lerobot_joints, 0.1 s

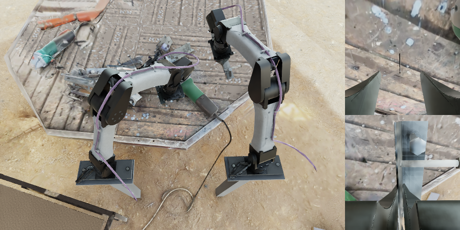R joints 18 119 109 -59 17 5, 444 -202 142, 41 -17 -89, 13 -96 24, 5. L joints -45 116 86 -52 -18 -60, 297 35 56, 32 11 -94, 29 -96 -1, 57. Camera -198 24 862, 46 0 -89, -3 -100 -2
{"right_j1.pos": 18.4, "right_j2.pos": 119.1, "right_j3.pos": 109.2, "right_j4.pos": -59.1, "right_j5.pos": 16.8, "right_j6.pos": 5.0, "right_grip.pos": 6, "left_j1.pos": -45.0, "left_j2.pos": 115.7, "left_j3.pos": 86.4, "left_j4.pos": -51.8, "left_j5.pos": -17.7, "left_j6.pos": -60.5, "left_grip.pos": 66}

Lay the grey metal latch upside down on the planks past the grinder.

{"right_j1.pos": 18.8, "right_j2.pos": 122.2, "right_j3.pos": 102.1, "right_j4.pos": -52.4, "right_j5.pos": 21.1, "right_j6.pos": 3.3, "right_grip.pos": 0, "left_j1.pos": -45.0, "left_j2.pos": 115.8, "left_j3.pos": 86.4, "left_j4.pos": -51.8, "left_j5.pos": -17.7, "left_j6.pos": -60.5, "left_grip.pos": 66}
